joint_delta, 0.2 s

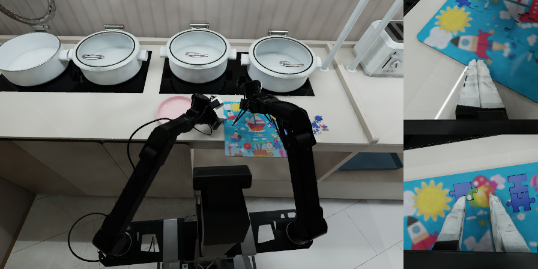R joints 16 135 -104 20 -20 24, 541 -231 33, 65 -16 -75, -25 -97 -1, 32. L joints -36 151 -118 -1 -27 17, 489 -102 15, 36 -79 -50, -91 -41 -1, 0. Camera -113 44 809, 54 -4 -84, -6 -100 0

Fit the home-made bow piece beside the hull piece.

R522454537570408646501
